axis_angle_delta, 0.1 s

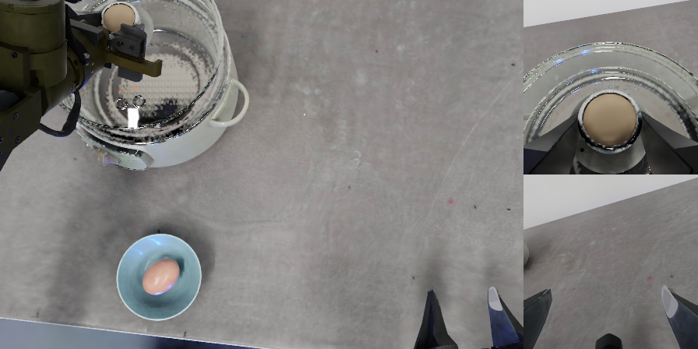R 236 -259 120, 95 20 -24, 11 -93 -34, 88. L 500 194 229, 73 -16 -67, -22 -98 0, 45. Camera 217 -10 782, 22 3 -98, 12 -99 0

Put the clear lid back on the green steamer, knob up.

right position: 0.0 0.0 0.0
left position: 0.1 -0.1 0.0; rotation: -0.21 -0.98 0.01 1.1; gripper: 0.0
